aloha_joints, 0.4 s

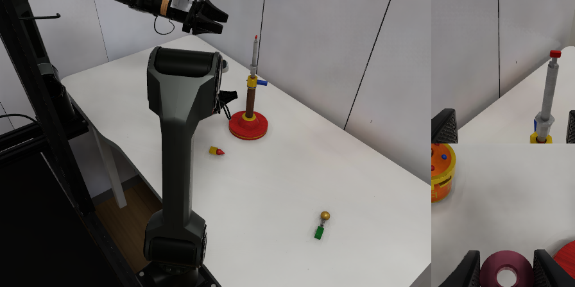R joints 43 108 -51 -18 -17 -4, 325 36 127, 50 63 -59, 85 -50 19, 28. L joints -12 94 -58 73 -41 -58, 413 87 311, 62 -76 -20, -78 -63 0, 59. Camera -134 -582 702, 45 57 -69, 78 -62 0
[-0.217, 1.632, -1.017, 1.282, -0.716, -1.014, 0.59, 0.749, 1.888, -0.896, -0.310, -0.289, -0.063, 0.28]

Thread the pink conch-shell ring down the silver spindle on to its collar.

[-0.217, 1.632, -1.017, 1.282, -0.716, -1.014, 0.59, 0.686, 1.786, -1.029, -0.209, -0.051, -0.110, 0.23]
